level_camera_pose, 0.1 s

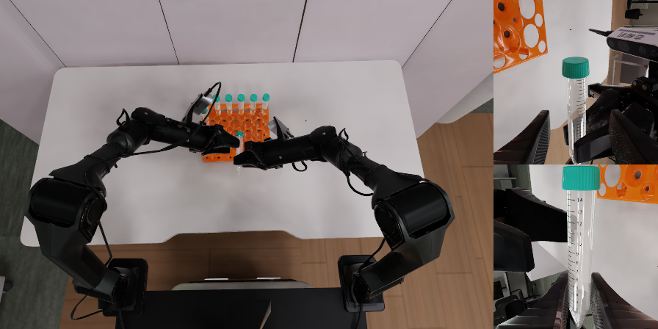R -10 761 253, -86 52 -2, 52 86 -1, 16. L -37 747 290, 86 51 -2, 51 -86 -2, 44. Camera 921, 1 95 30, 100 -1 0
R497690313414552498552586499016 L491687323586551498551414498044

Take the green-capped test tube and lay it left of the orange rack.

R497690313414552498552586499001 L493688324586552500551414498044
